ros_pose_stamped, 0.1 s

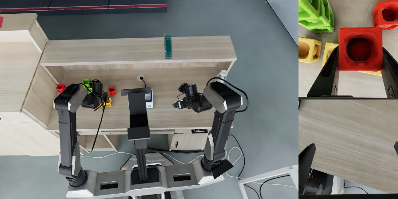R 326 -256 140, 54 18 -82, 22 -97 -6, 106. L 458 241 92, 65 5 -76, 8 -100 1, 44. Camera -190 -30 1108, 50 -3 -87, -10 -99 -2
right_pose: {position: {x: 0.3258, y: -0.2559, z: 0.1399}, orientation: {x: -0.949, y: -0.097, z: -0.293, w: 0.063}}
right_gripper: {position: 0.1060}
left_pose: {position: {x: 0.4582, y: 0.2409, z: 0.0919}, orientation: {x: -0.938, y: -0.040, z: -0.345, w: 0.012}}
left_gripper: {position: 0.0441}

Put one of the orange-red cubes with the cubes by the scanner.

left_pose: {position: {x: 0.4422, y: 0.2770, z: 0.0923}, orientation: {x: -0.938, y: -0.023, z: -0.345, w: 0.006}}
left_gripper: {position: 0.0297}
